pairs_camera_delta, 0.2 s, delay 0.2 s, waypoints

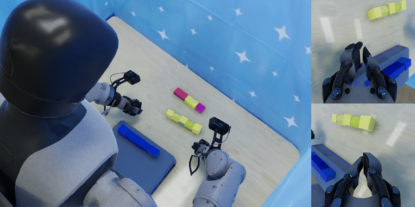R 150 149 1409, -26 -22 94, 83 44 33, 0. L -64 27 1480, 69 34 64, 53 36 -77, 0. Camera 1369, 0 -48 -88

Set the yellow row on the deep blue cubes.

R: position x=+52 y=-35 z=+25 rotation rx=+4.7 ry=+2.3 rz=-2.5 | L: position x=+62 y=-23 z=+18 rotation rx=+4.2 ry=+2.1 rz=-2.9
